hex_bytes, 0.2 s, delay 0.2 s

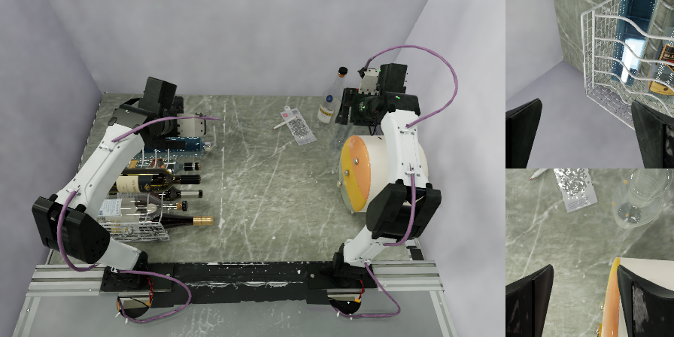R 312 684 603, -19 72 67, 98 17 9, 59. L -249 670 562, -3 75 66, 3 66 -75, 86. Camera 931, 3 85 52, 100 -4 0

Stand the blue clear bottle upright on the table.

7B17048A89588717474E1800800800800800800005
